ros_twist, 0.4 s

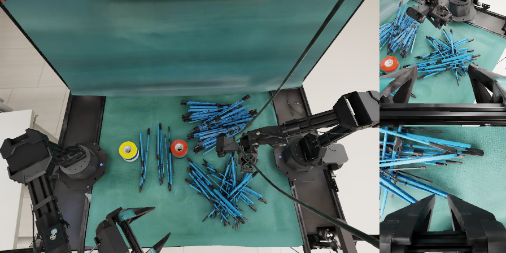R -23 -217 103, -4 -8 -100, 98 -17 -2, 12. L -258 96 365, 49 -76 -43, -84 -54 1, 70. Camera -287 19 980, 43 -2 -90, -4 -100 0

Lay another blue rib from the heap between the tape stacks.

right_twist: {linear: {x: -0.131, y: 0.034, z: 0.045}, angular: {x: -0.02, y: 0.29, z: -0.63}}
right_gripper: {position: 0.021}
left_twist: {linear: {x: 0.000, y: 0.000, z: 0.000}, angular: {x: 0.00, y: 0.00, z: 0.00}}
left_gripper: {position: 0.070}
